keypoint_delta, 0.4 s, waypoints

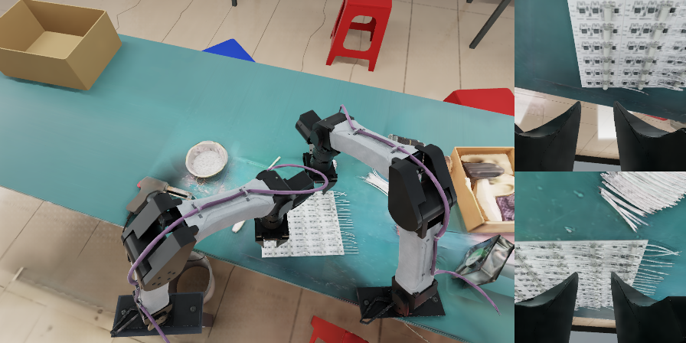R 168 772 365, 1 100 -2, 100 -1 3, 35. L 23 760 204, -2 100 0, 100 2 2, 34. Camera 815, -1 87 49, 100 2 0

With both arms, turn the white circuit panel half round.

R500501500503500499494500499 L501505496496499497505499496
